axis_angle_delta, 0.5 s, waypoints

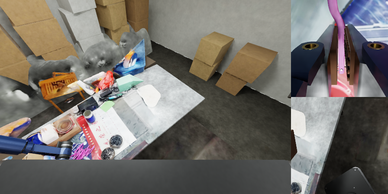R 249 -508 739, 57 -1 -82, -51 -79 -34, 75. L 133 409 78, -1 0 -100, 25 97 0, 5. Base. Camera 23 1 1049, 63 0 -78, 0 -100 0

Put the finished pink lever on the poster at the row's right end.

right position: 0.0 0.0 0.0; rotation: -0.22 0.62 -0.76 0.1
left position: 1.3 5.6 -1.8; rotation: 0.01 0.00 1.00 25.2; gripper: 0.0
base: 0.0 0.0 0.0
